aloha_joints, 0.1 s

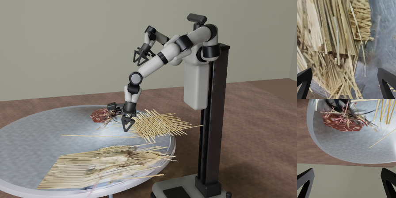R joints 52 78 112 -141 14 -69 -86, 280 -259 343, 56 -3 -83, 1 100 -2, 89. L joints -85 26 -108 -50 105 43 -11, 509 268 161, 20 -5 -98, -29 -96 -2, 89. Camera 910 1703 847, -32 -88 -34, -94 34 0
[-1.483, 0.456, -1.879, -0.879, 1.835, 0.747, -0.200, 0.98, 0.912, 1.355, 1.950, -2.460, 0.246, -1.196, -1.498, 0.99]

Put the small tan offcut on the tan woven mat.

[-1.482, 0.459, -1.880, -0.879, 1.838, 0.751, -0.203, 1.00, 0.912, 1.355, 1.950, -2.460, 0.246, -1.196, -1.498, 0.99]
